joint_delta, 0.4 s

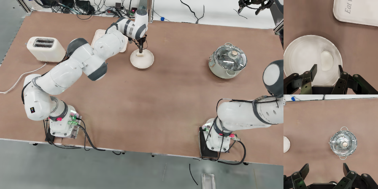R joints -5 -11 3 -95 2 89 0, 508 -526 528, 5 0 -100, 0 -100 0, 85. L joints -66 60 39 -68 -38 117 -117, 581 40 78, 0 0 -100, 100 8 0, 54. Camera -263 -20 1119, 39 2 -92, 9 -100 2

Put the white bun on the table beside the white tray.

L497496500491500504501499
